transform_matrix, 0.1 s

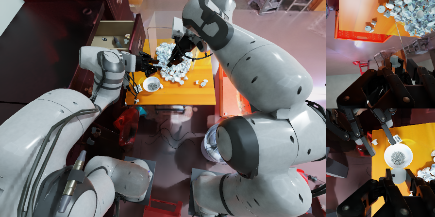R 554 87 261, -21 59 -78, 98 10 -19, 30. L 520 141 275, 46 -66 -59, 86 49 13, 36. Camera 67 0 845, 36 12 -92, 16 -98 -7
right matrix: 0.035 0.976 -0.215 0.554 0.804 0.100 0.586 0.087 0.594 -0.193 -0.781 0.261; gripper: 0.030
left matrix: -0.202 0.864 0.462 0.520 0.568 0.487 -0.663 0.141 -0.798 0.129 -0.589 0.275; gripper: 0.036

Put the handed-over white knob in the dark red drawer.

right matrix: 0.036 0.976 -0.215 0.555 0.804 0.100 0.586 0.088 0.593 -0.194 -0.781 0.260; gripper: 0.000
left matrix: -0.206 0.863 0.461 0.526 0.567 0.489 -0.663 0.134 -0.797 0.125 -0.590 0.268; gripper: 0.035
